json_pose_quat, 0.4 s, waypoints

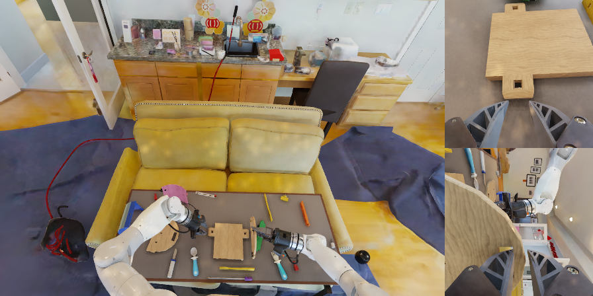R 400 -116 378, 23 97 0, -2 1 100, 14. L 437 132 248, 1 -57 -82, -100 2 -2, 25. Camera -59 54 1451, 67 1 -74, 5 -100 3
{"right": {"position": [0.400, -0.116, 0.378], "rotation": [0.089, 0.074, 0.705, 0.700], "gripper": 0.014}, "left": {"position": [0.437, 0.132, 0.248], "rotation": [0.207, 0.667, -0.682, 0.217], "gripper": 0.025}}

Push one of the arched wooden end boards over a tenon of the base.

{"right": {"position": [0.402, -0.119, 0.365], "rotation": [0.084, 0.085, 0.702, 0.702], "gripper": 0.000}, "left": {"position": [0.436, 0.126, 0.233], "rotation": [0.209, 0.676, -0.673, 0.213], "gripper": 0.026}}
